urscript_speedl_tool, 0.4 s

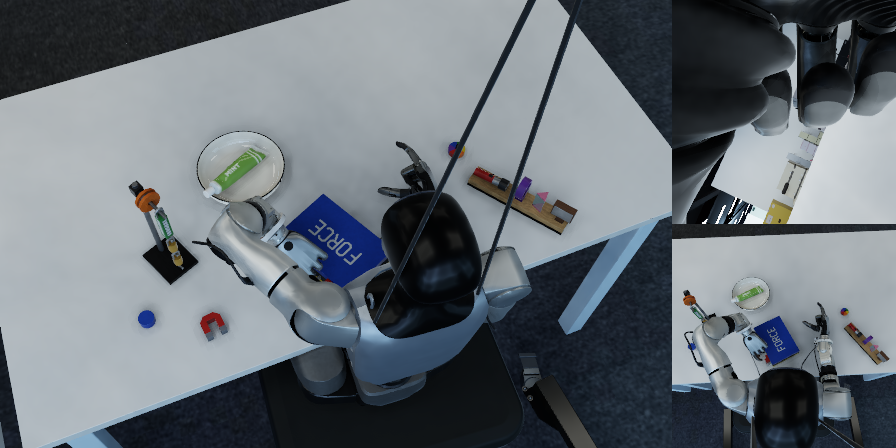R 108 1236 850, -95 -19 25, 29 -29 91, 84, tips -30 46 135, -27 149 126, -32 75 77, -47 78 73, -57 80 60. L -65 1272 639, -4 100 5, 74 7 -67, 75, tips 6 54 136, 3 146 128, 14 82 77, 29 84 75, 42 84 66. Camera 1305, 0 86 51, 100 0 0

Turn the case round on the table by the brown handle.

speedl(in_tool([0.000, 0.000, 0.000, 0.00, 0.00, 0.00]), a=5) # right
rq_move(0) # right
set_thumb([0.000, 0.000, 0.000]) # right
set_index([0.000, 0.000, 0.000]) # right
set_middle([0.000, 0.000, 0.000]) # right
set_ring([0.000, 0.000, 0.000]) # right
set_little([0.000, 0.000, 0.000]) # right
speedl(in_tool([-0.007, 0.003, 0.000, 0.00, 0.00, 0.01]), a=5) # left
rq_move(198) # left
set_thumb([0.006, 0.018, -0.001]) # left
set_index([0.010, -0.026, 0.007]) # left
set_middle([0.000, 0.000, 0.000]) # left
set_ring([0.000, 0.000, 0.000]) # left
set_little([0.000, 0.000, 0.000]) # left
